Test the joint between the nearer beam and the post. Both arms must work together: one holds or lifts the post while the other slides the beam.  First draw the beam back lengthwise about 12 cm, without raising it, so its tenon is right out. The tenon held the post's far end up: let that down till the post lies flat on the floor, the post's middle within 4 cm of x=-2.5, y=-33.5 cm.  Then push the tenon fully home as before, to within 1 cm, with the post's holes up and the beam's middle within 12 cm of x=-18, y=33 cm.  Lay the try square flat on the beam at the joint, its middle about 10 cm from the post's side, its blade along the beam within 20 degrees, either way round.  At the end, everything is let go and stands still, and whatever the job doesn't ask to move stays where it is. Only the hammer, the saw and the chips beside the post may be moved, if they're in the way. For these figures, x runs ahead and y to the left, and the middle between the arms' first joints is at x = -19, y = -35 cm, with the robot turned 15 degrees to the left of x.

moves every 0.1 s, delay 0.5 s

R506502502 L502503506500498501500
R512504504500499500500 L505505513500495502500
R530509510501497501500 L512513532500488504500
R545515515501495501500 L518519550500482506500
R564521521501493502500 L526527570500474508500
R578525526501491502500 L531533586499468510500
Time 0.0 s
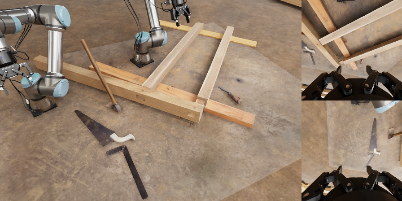C545 R362651409528587459579503561088 L551650561530586458578504563087

R588528529501490502500 L534537597499464512500
R594530532502489502500 L536540603499462513500
R598531533502489502500 L536541606499461513500
R599532534502489502500 L537542607499460513500
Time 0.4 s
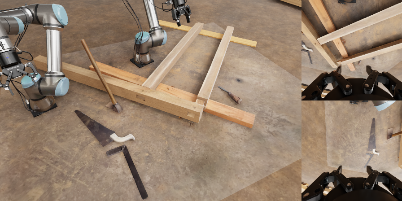C545 R369654412529587461577503563088 L555654570531587462571506571087

R600532534502489502500 L537542608499460513500
R600532534502489502500 L537542609499460513500
R600531534501489502500 L537542609499460513500
R600531535501489502500 L537542609499460513500
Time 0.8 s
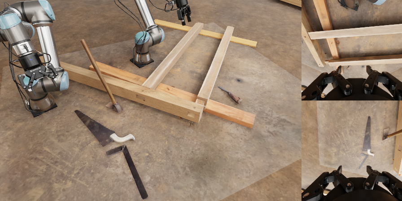C545 R390660418530588464572504570088 L564662593532590471546512588087

R600531535501489502500 L537543609499460513500
R600531535502489502500 L537542609499460513500
R600532535502489502500 L537542609499460513500
R600532535502489502500 L537542609499460513500
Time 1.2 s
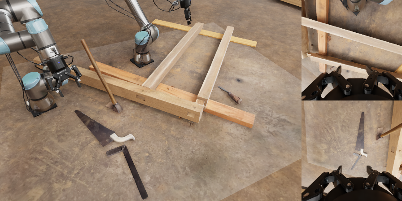C545 R414668426532590469565503576088 L573672618531593481512516598087

R600532534502489502500 L537542609499460513500
R600532534502489502500 L538542610499460513500
R599532535502489502500 L538542610499460513500
R599532535502489502500 L538542610500460513500
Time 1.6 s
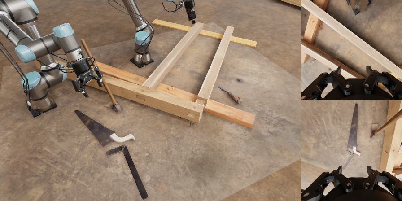C545 R438676434533591473558504582088 L582683644525596490478516596087

R596535539502489502500 L536543609500460513500
R594537543502489502500 L535544609500460513500
R587541551501491502500 L533546609500465512500
R580545558501493501500 L531547609499470510500
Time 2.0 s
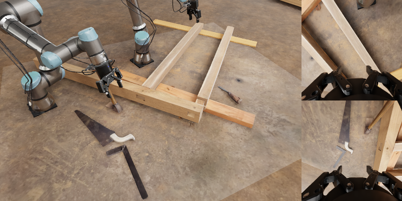C545 R462683441533592478550503587088 L592693670516599496446512583087

R570549566500496501500 L527546605499479507500
R561552573 L524546601500487504500
R549551573 L519541588500493503500
R539549572 L515536577500496501500
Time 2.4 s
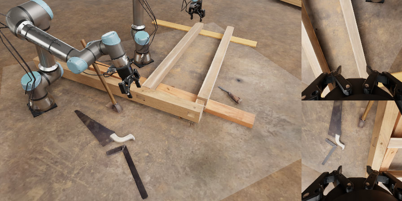C545 R484692450533593482542502591088 L601703696506600500421505561087

R528539560 L511528559
R520531547 L508521544
R513520531 L505514528
R508512519 L503508516
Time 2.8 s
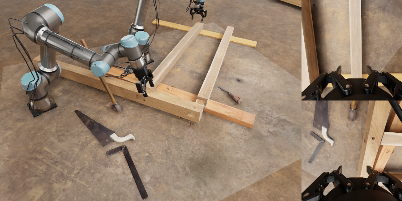C545 R501703466533593484539502592088 L608713720501600500412501547087

R504506510 L502504509
R502503505 L501502504
R501501503 L501501502
hold
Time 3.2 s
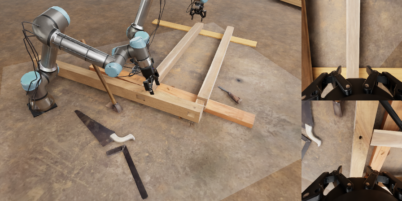C545 R507712480533593484538503592088 L610720734500600500411500545087

hold
hold
hold
hold
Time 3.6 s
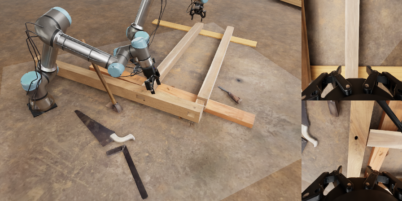C545 R508714482533593484538503592088 L611721736500600500411500545087

R500506500 L501507499
R500512501 L502514499
R499523502500499500500 L503525498
R498532504 L504534497500501501500
R498538504 L504540497
R499541503 L503544497
R499540502 L502543498
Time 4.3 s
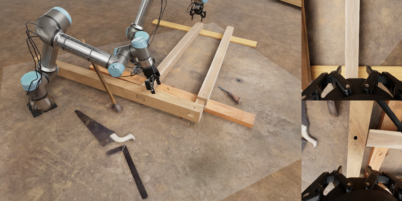C545 R509714482533593483538503592088 L611721736501600500411501545087

R499537502 L501540498
R499531501 L500533498
R499526501 L500527499
R499518501 L499519499
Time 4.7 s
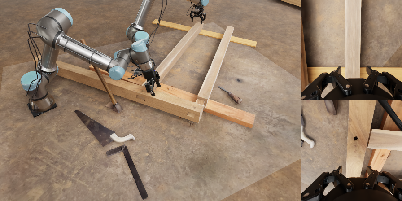C545 R509722483533593484538503592088 L612729736500600500411500545087

R499512501 L499512499
R499507501 L499507499
R499504501 L499504499
R499502501 L500502499
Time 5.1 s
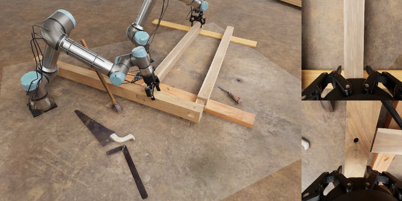C545 R509730483533593484538503593088 L612738735500600500411500546087

hold
hold
hold
hold
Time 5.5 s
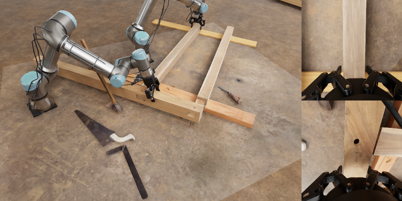C545 R508732483533593484538503593088 L612741735500600500411500546087

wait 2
R500499499500500500460 L499500500500500500460
R500499499500500499460 L500500500500500499460
R501499499500500499460 L500500500500500499460
hold
R501499499500500500460 L500499500500500500460
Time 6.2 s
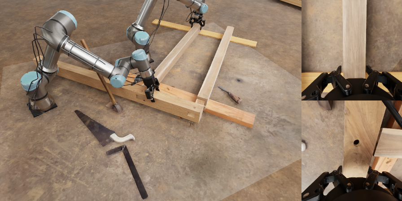C545 R508733484533593484538503593088 L612741735500600500411500546087

R500499499500500500460 L500498501500500500460
R500499499500500500460 L500498501500500500460
R500499499500500500460 L500498501500500500460
hold
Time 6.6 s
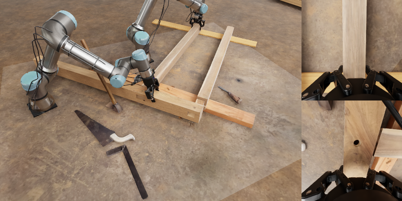C545 R508733484533593484537502593073 L612742735500600500411500546063

hold
hold
hold
hold
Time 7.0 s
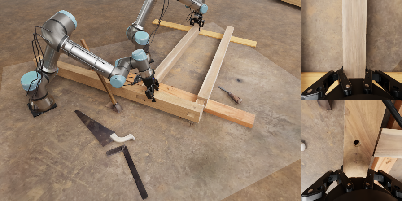C545 R508733484534593484537502593073 L612742735500600500411500546064

hold
hold
hold
hold
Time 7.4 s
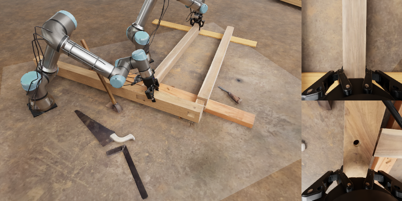C545 R508733484533593484537502593073 L612741735500600500411500546064

R501498499 L501498500
R501497499 L501497500
R502497499 L501496500
R502496499 L501496500
R502495499 L501496500
R503495499 L501495500500500499490
R500500500 L500500500500500500490
L500500500
R497504501
R495508501
R495508501
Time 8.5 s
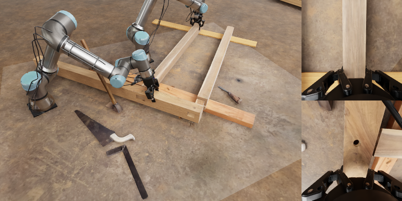C545 R508733484533593484537502593073 L612741735500600500411500546064

R495508501
R495508501
R495508501
R495507501
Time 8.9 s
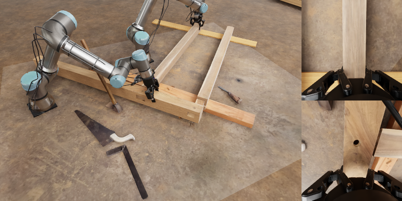C545 R508733484534593484538502593073 L612741735500600500411500546064

R495507501
R495507501
R495507501
R495507501
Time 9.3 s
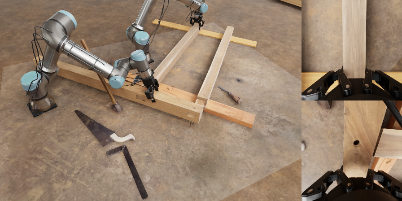C545 R508733484535592484538502593073 L612740735500600500411500546064

R495507501
R495507501
R495507501
R495507501
R495507501
R495507501
R495507501
R496507501500500503490 L500500500
R496506501500500503490 L501500500
R497505501500500503490 L501499500500500499490
R497505501500500503490 L502498501
R498504501 L501498501
R498503500 L502499501
R499503500 L501499501
R499502500500500502490
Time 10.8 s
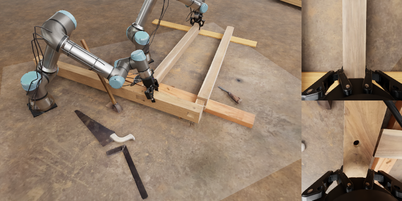C545 R508733484534592484537502593073 L612740735500600500411500546064

R500502500
R500501500
R500500500500500502490
R501500500
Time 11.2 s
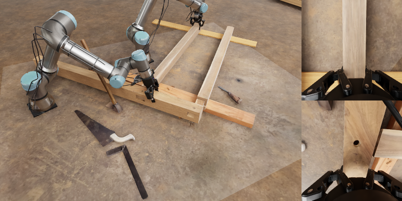C545 R508734484533593484537502593073 L612740735500600499411500546064

hold
hold
hold
hold
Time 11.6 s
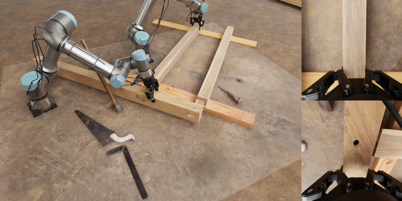C545 R508734484532593484537503593073 L612740735500600499411500546064

hold
hold
hold
hold
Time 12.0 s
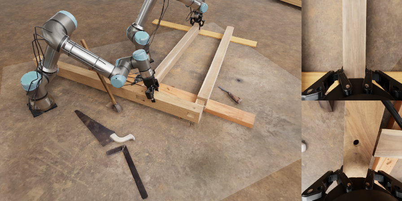C545 R508734484531594485537503593073 L612740735500600499411500546064

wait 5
L501499501
L501499501
L502498502
L502498503
L502498504
L503498505
L504499507
L504499508
L505501509
L505500510
L505501510
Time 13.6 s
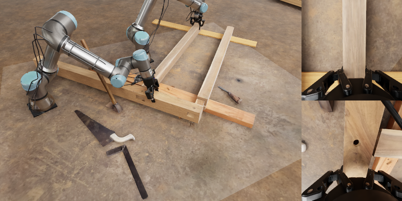C545 R508734484531594485537503593073 L612740735500600499411500546064

L506501511
L506501512
L507501513
L507500514
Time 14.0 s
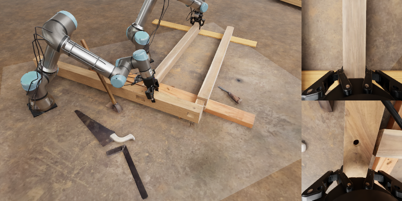C545 R508734484531594485537503593073 L613740736500600499411500546064

L508500515
L508500515
L508500516
L508500516
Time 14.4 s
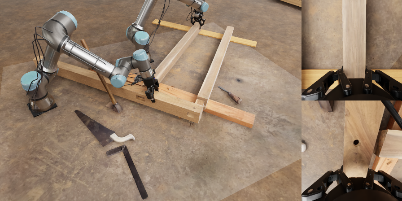C545 R508734484531594484537503593073 L614740738500600499411500546064

L508500516
L508500517
L508501517
L508501517
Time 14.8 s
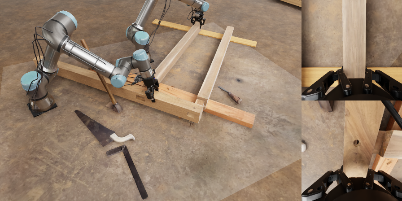C545 R508734484531594484537503593073 L615740741500600499411500546064

L508501517
L509500517
L500500500
hold
